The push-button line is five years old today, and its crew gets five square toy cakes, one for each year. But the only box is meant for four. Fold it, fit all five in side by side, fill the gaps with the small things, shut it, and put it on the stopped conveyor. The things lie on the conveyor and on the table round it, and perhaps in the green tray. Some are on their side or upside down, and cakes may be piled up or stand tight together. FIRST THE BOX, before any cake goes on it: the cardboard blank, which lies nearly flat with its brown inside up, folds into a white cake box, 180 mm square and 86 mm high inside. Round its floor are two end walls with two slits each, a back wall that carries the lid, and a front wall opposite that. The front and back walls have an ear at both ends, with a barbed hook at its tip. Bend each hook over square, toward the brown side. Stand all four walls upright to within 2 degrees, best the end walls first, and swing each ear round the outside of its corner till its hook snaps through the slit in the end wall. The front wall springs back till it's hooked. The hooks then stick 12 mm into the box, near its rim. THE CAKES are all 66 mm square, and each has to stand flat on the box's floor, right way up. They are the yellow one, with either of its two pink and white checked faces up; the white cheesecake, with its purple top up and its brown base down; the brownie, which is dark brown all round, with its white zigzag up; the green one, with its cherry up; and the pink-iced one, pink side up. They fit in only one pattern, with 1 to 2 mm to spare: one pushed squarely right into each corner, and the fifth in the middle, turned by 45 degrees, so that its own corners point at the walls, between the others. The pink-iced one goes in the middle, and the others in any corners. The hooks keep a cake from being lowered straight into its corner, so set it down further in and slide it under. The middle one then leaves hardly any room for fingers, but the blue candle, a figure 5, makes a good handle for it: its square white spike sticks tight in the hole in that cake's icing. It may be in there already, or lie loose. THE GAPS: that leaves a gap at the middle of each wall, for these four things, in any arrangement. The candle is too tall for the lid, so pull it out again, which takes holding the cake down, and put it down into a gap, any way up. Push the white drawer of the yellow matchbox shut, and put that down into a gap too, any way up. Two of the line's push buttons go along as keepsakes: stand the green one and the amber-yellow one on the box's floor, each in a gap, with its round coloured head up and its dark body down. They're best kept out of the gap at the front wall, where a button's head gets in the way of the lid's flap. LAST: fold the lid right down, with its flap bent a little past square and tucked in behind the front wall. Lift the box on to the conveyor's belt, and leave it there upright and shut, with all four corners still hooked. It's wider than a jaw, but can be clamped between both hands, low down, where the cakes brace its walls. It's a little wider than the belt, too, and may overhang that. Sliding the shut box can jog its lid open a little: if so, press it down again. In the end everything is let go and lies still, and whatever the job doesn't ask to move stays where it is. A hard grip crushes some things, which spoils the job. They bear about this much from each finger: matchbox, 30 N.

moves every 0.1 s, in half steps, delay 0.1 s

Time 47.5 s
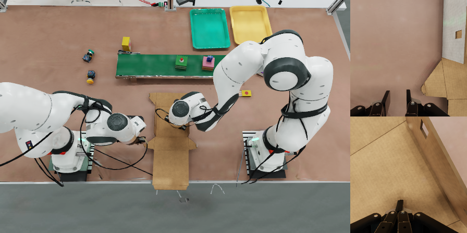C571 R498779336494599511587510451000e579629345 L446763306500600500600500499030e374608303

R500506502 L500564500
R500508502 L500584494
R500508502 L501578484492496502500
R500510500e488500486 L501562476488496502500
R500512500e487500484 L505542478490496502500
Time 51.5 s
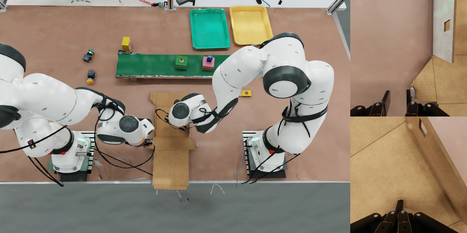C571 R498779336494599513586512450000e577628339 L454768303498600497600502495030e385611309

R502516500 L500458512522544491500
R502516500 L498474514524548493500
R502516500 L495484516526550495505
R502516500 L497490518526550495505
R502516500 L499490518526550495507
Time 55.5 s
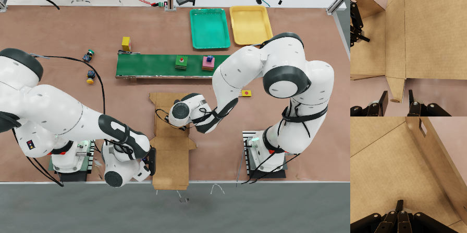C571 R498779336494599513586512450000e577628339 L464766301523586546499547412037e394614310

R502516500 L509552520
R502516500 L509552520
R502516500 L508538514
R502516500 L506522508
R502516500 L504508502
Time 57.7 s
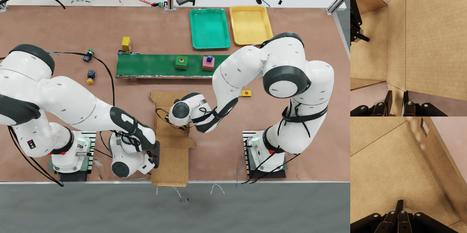C571 R498779337494599513586512450000e577628340 L466771308521587545500546411023e398616314

R502516494494496498500 L493472522
R502516494494496498500 L493472522
R502516492494496498500 L493474520
R502516492494496498500 L496478514
R502516490 L498484508
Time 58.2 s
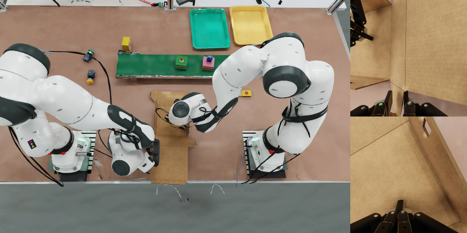C571 R498779337494599512586511451000e577628339 L465768311520587546500547412023e396615314

R502516490 L500490502
R504516490 L500498496500502498492
R504516490 L500502492498500500492
R504516490 L502506492498500500492
R504516490 L502504496
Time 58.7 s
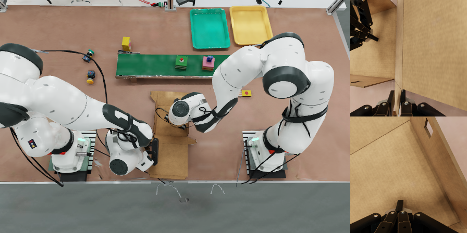C571 R498780338494599512586511451000e577628339 L465766311521586546499548412014e393614312

R504516490 L502506496
R504516490 L502506496
R504516490 L502506496
R504516490 L502506496
R504516490 L502506496
R504516490 L502506496
R504516490 L502506496
R504516490 L502504496
R504516490 L502504496
R504516490 L502504496
R504516490 L502504496
R504516490 L502504496
R504516490 L502504496
R504516490 L502504496
R504516490 L502504496
R504516490 L500506498
R504516490 L498506498
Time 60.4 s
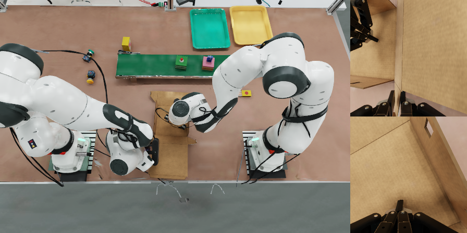C571 R498780338494599512586511451000e577628339 L466767311521586546500547412014e394614312

R504516490 L498504500
R504516490
R504516490
R504516490
R504516490
R504516490 L500498502500502500486
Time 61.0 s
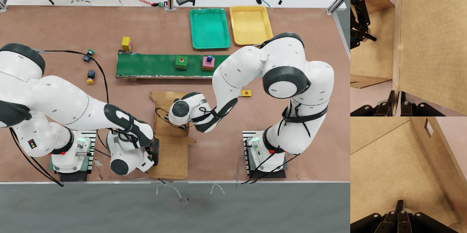C571 R498780338494599512586511451000e577628339 L465767310520587546500547412014e394614313

R504516490 L500498502500502500486
R504516490 L500498502500502500486
R504516490 L500498502500502500494
R504516490 L500498502500502500494
R504516490 L500498502500502500494
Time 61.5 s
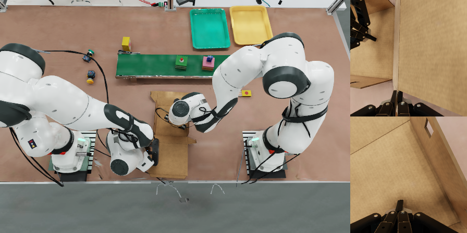C571 R498780338494599512586511451000e577628339 L465767311521587546499547412006e393614313

R504516490
R504516490
R504516490
R504516490
R504516490 L500494508500504500494
R504516490 L500488514500508500494
R504516490 L499486520496510500494
R504516490 L499482528492510500494
R504516490 L499478532488510500494
R504516490 L501476538484508499494
R504516490 L501476540482506499494
R504516490 L501478542482504501494
R504516490 L501478542482504501494
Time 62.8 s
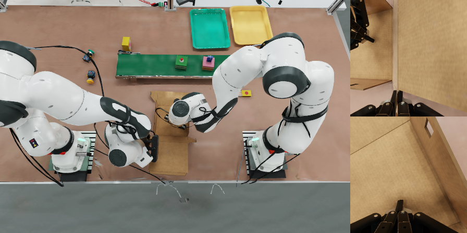C571 R498780338494599512586511451000e577628339 L466766312522591535496537407006e390613313

R504516490 L501480542482502501494
R504516490 L501480542482500501494
R504516490 L501482542482500501494
R504516490 L501484542482500501494
R504516490 L501484542482498499494
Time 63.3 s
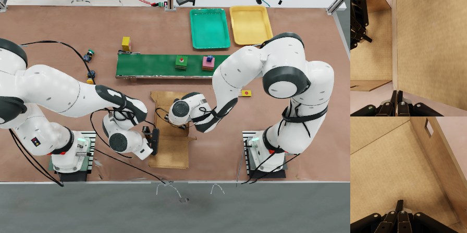C571 R498780338494599512586511451000e577628339 L466765314522595523494525403006e387611314

R504516490 L500486544482498499494
R504516490 L500486544484498499494
R504516490 L500488544484498499494
R504516490 L500490544484498499494
R504516490 L500490544482498499494
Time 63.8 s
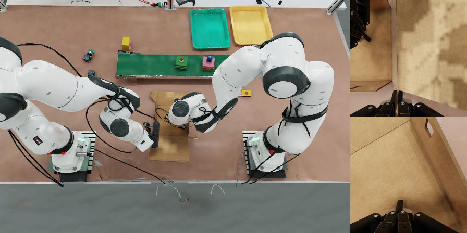C571 R498780338494599512586511451000e577628339 L466764316521597511495513401006e385611315

R504516490 L500492544482498499494
R504516490 L500492544482500499494
R504516490 L501494542484500499494
R504516490 L501496542484500497494
R504516490 L501496540484500497495
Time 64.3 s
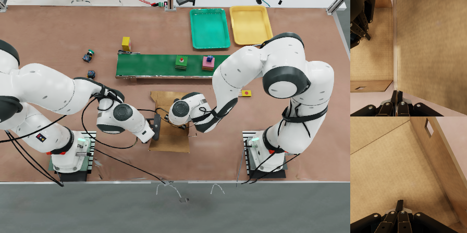C571 R498780338494599512586511451000e577628339 L466763319519598499495500400006e384610313

R504516490 L501498536488500498495
R504516490 L499498528492500500495
R504516490 L499500518
R504516490 L500500514
R504516490 L500500512
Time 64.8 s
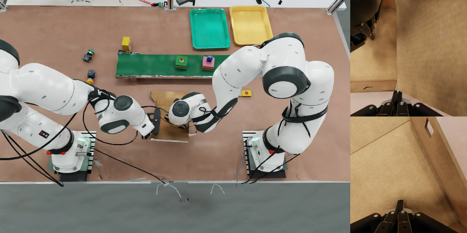C571 R498780338494599512586512451000e577628339 L466763322520598494495495400004e384610314

R504516490 L500500512
R504516490 L500500512
R504516490 L500500510
R504516490 L500500508
R504516490 L500500506
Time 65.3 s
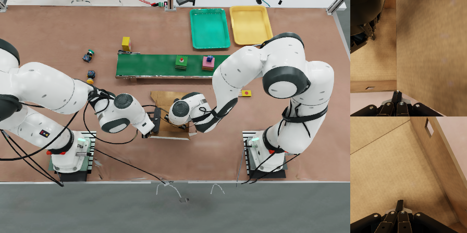C571 R498780338494599512586512451000e577628339 L466763323520598493495494400004e384610314

R504516490 L500500506
R504516490 L500500506
R504516490 L500500506
R504516490 L500500506
R504516490 L500500506
R504516490 L500500506
R504516490 L500500506
R504516490 L500500506
R504516490 L500500506502500500540
R504516490 L500500506502500500540
R504516490 L500500506502500500540
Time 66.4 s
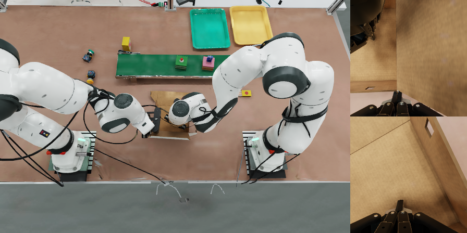C571 R498780338494599512586512451000e577628339 L466763324520598493496494400017e384610314

R504516490 L500500498502502498540
R504516490 L502500490502504498540
R504516490 L502500488502504498527
R504516490 L502500488500502500514
R504516490 L502500488
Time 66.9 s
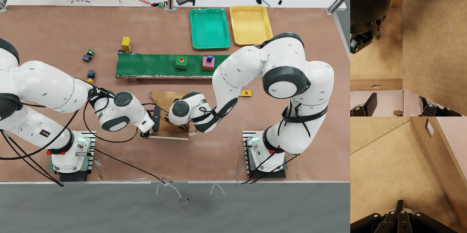C571 R498780338494599512586512451000e577628339 L466763325520598494496494400070e384610315

R504516490 L502500490
R504516490 L502500492
R504516490 L502500496
R504516490
R504516490
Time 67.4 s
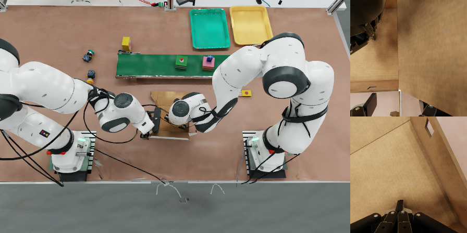C571 R498780338494599512586512451000e577628339 L466763324520598494494495400070e384611314

R504516490
R504516490 L494504506
R504516490 L486508510
R504516490 L479512515498498500500
R504516490 L471516521
R504516490 L475514521
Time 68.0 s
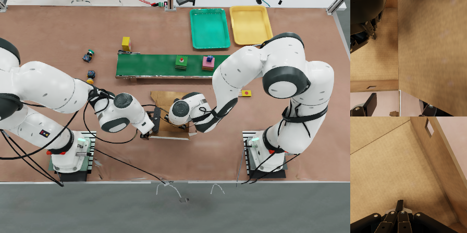C571 R498780338494599512586512451000e577628339 L465763324520598493496494400070e384611315

R504516490 L475514519496502500500
R504516490 L477512517
R504516490 L477512517
R504516490 L475512517
R504516490 L475512517
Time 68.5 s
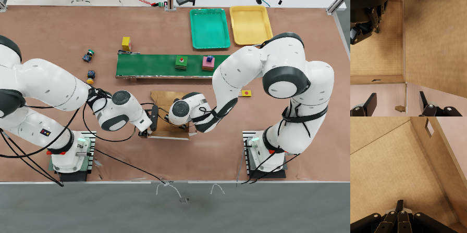C571 R498780338494599512586512451000e577628339 L462765326520598492496492400070e384611317

R504516490 L475512517498502500500
R504516490 L478510513
R504516490 L484506511
R504516490 L486504508
R504516490 L488502508
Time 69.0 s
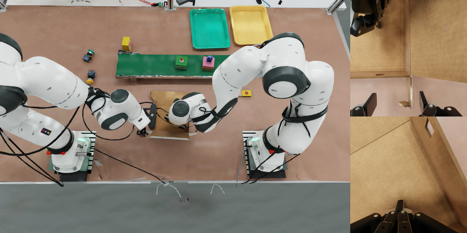C571 R498780338494599512586512451000e577628339 L460766328520598491496492400070e385611319

R504516490 L488502506
R504516490 L488502508
R504516490 L490502508
R504516490 L492502506
R504516490 L496500504
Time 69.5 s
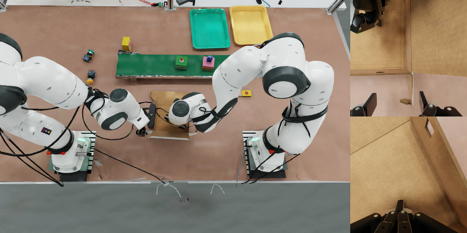C571 R498780338494599512586512451000e577628339 L459767328520598490495491401070e384611319

R504516490
R504516490
R504516490
R504516490
R504516490
R504516490 L500498512
R504516490 L499498524
R504516490 L503500534498500500500
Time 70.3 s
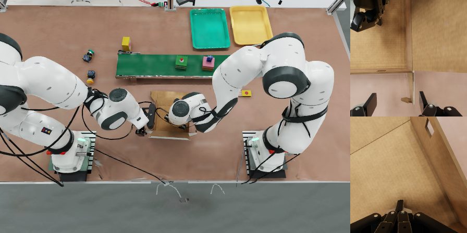C571 R498780338494599512586512451000e577628339 L459767329520598491495491401070e384611319

R504516490 L505500540
R504516490 L513500540494500500500
R504516490 L521502535492500500500
R504516490 L527504531490500502500
R504516490 L533504529488502502500
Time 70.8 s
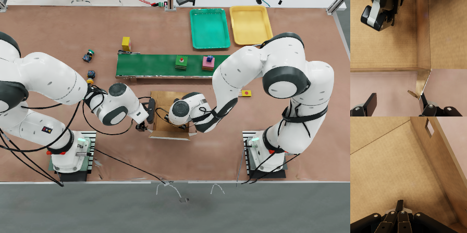C571 R498780338494599512586512451000e577628339 L459766336521597491496491400070e384612322

R504516490 L535506525488502502500
R504516490 L535506519490502502500
R504516490 L533506515492502502500
R504516490 L528506509494502502500
R504516490 L526506505494500502500
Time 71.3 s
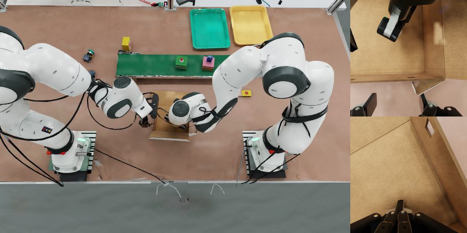C571 R498780338494599512586512451000e577628339 L463767340521597487495487401070e385613327

R504516490 L526504503494500502500
R504516490 L528504505494500504500
R504516490 L528504505494500504500
R504516490 L526504505
R504516490 L520504503
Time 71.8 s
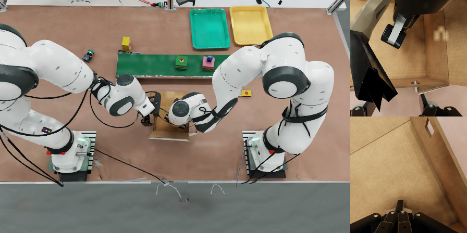C571 R498780338494599512586512451000e577628339 L466767341521597485494486401070e386614329

R504516490 L516504501
R504516490 L516504499
R504516490 L516502499
R504516490 L516502499
R504516490 L516502499
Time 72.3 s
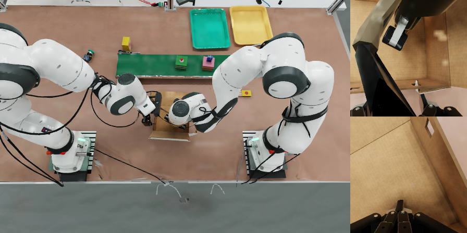C571 R498780338494599512586512451000e577628339 L466767341520597484494485401070e386614331

R504516490 L514502498
R504516490 L512502498
R504516490 L504502498
R504516490
R504516490
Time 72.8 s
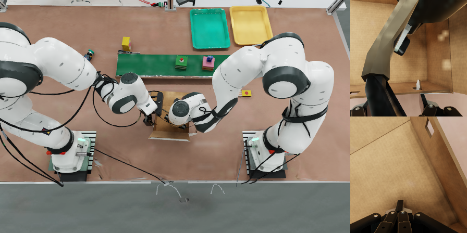C571 R498780338494599512586512451000e577628339 L468768341519597483495484401070e387615332

R504516490 L502496498
R504516490 L502496498
R504516490 L502498498
R504516490 L502498498
R504516490 L502498498
R504516490 L502498498
R504516490 L502498498
R504516490 L494496502
R504516490 L486494508
R504516490 L476476511
R504516490 L467458515
R504516490 L459434519
R504516490 L449416524506502502500
R504516490 L449432524510504504500
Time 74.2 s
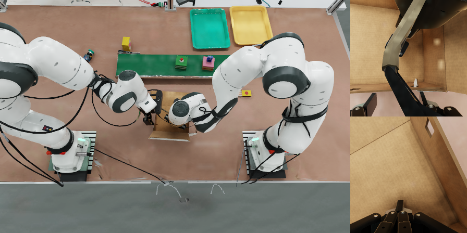C571 R498780338494599512586512451000e577628339 L468762341522595479497479402070e384613328

R504516490 L449454522512506504500
R504516490 L451478518510504504500
R504516490 L451498514506504504500
R504516490 L452506512504504504500
R504516490 L454508510502504504500
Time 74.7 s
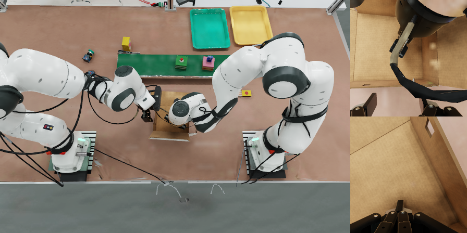C571 R498780338494599512586512451000e577628339 L466756342522596483497483401070e381610315

R504516490 L462504513504504504500
R504516490 L474498511504506502500
R504516490 L488494506504504502500
R504516490 L496494502
R504516490 L502496498
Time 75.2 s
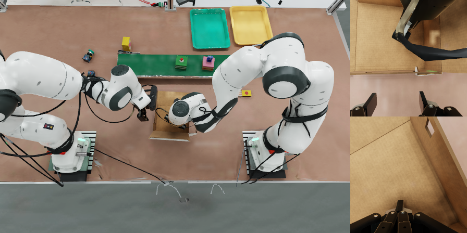C571 R498780338494599512586512451000e577628339 L461756344520597484495484401070e380609312

R504516490
R504516490
R504516490
R504516490
R504516490
R504516490
R504516490
R504516490
R504516490 L502502498
R504516490 L515476531498500500493
R504516490 L528450561498500500493
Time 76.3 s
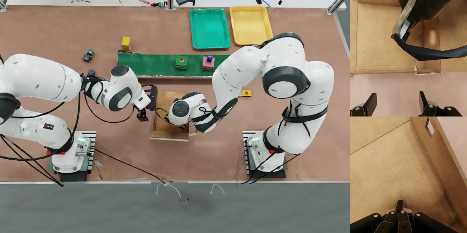C571 R498780338494599512586512451000e577628339 L461756344519597484495485401070e380609311

R504516490 L539452587498500502483
R504516490 L542464602500502502490
R504516490 L543482596498500502490
R504516490 L547508586
R504516490 L551526582492500500500
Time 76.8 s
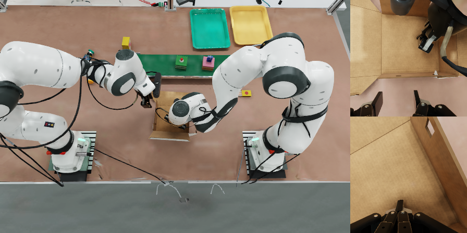C571 R498780338494599512586512451000e577628339 L466748361517598487495487401053e380610319

R504516490 L553536578490500500500
R504516490 L555548576490500500500
R504516490 L558556570490502500500
R504516490 L554558562492502500500
R504516490 L547548542
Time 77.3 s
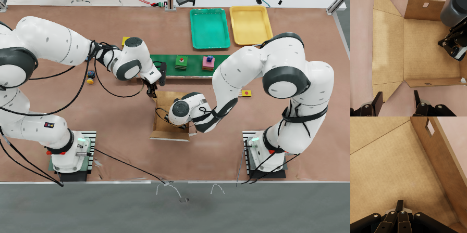C571 R498780338494599512586512451000e577628339 L472754376517597484496484401053e381616339

R504516490 L539548533
R504516490 L531546525
R504516490 L527544523
R504516490 L525540521
R504516490 L523538519
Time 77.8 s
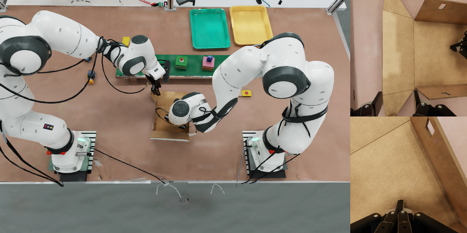C571 R498780338494599512586512451000e577628339 L475760382517597481496482402053e383623350

R504516490 L521534517
R504516490 L521532517
R504516490 L521532517
R504516490 L521532517
R504516490 L521532515
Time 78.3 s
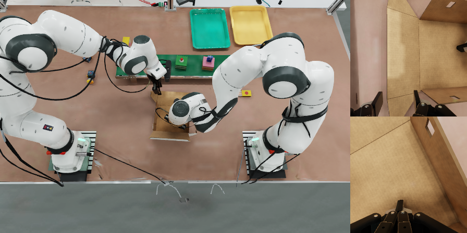C571 R498780338494599512586512451000e577628339 L476764384517597481496481402053e385625353

R504516490 L520526511
R504516490 L518522507
R504516490 L518518507
R504516490 L516518507
R504516490 L516516507
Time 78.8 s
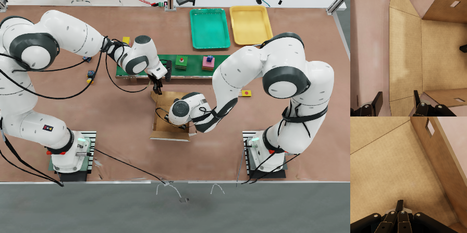C571 R498780338494599512586512451000e577628339 L477765385517597481495481402053e386627355

R504516490 L514516502
R504516490 L512512500
R504516490 L506506502
R504516490
R504516490 L498498504
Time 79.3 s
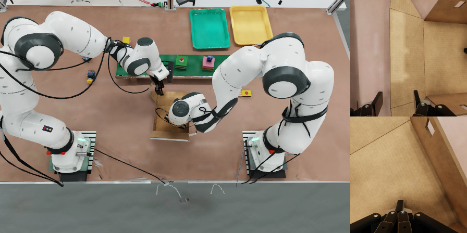C571 R498780338494599512586512451000e577628339 L479767385517597481495482402053e387629356

R504516490 L496496502
R504516490 L496496500
R504516490 L496496498
R504516490 L496496498
R504516490 L496496498
R504516490 L496496498
R504516490 L496496498
R504516490 L496496498
R504516490 L500514494
R504516490 L502530490
R504516490 L506548486
R504516490 L511562484500500502500
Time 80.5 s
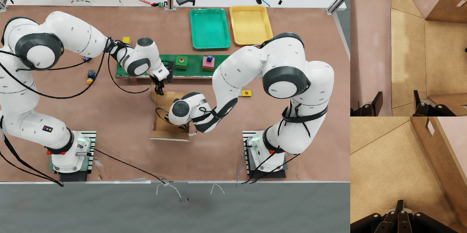C571 R498780338494599512586512451000e577628339 L479769385517597482495483402053e388629357

R504516490 L510554486
R504516490 L510540490
R504516490 L510524498
R504516490 L510512504
R504516490 L510510506
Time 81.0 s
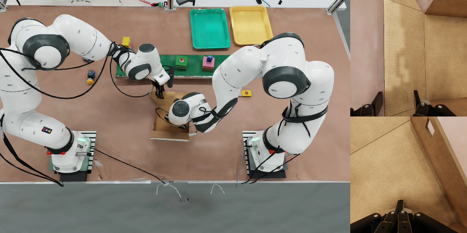C571 R498780338494599512586512451000e577628339 L479774383516597482495483402053e390632358

R504516490 L510510504
R504516490 L506508492
R504516490 L505504482
R504516490 L501488478502500500500
R504516490 L499474476506500500500
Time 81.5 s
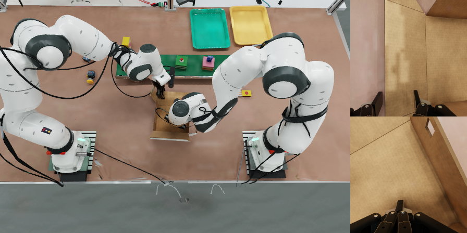C571 R498780338494599512586512451000e577628339 L481775382516597482495483402053e391632358

R504516490 L493462472510500500500
R504516490 L487450468512500500500
R504516490 L479444463514500500492
R504516490 L476442453516502501492
R504516490 L472446447516502503486
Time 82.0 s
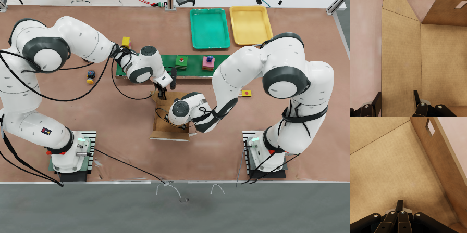C571 R498780338494599512586512451000e577628339 L483771380518598488496488401045e392629354

R504516490 L472456437514502502493
R504516490 L472468441510502504494
R504516490 L470480441508502504494
R504516490 L468488449506500504494
R504516490 L467490459506500504494
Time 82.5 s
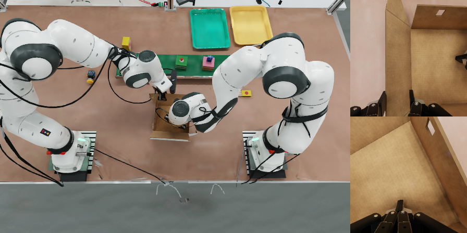C571 R498780338494599512586512451000e577628339 L484766373518598493495494400033e391624347

R504516490 L467488467508500504500
R504516490 L469486473508500502500
R504516490 L471482479514500502493
R504516490 L471482483518500503493
R504516490 L470482489516498503488
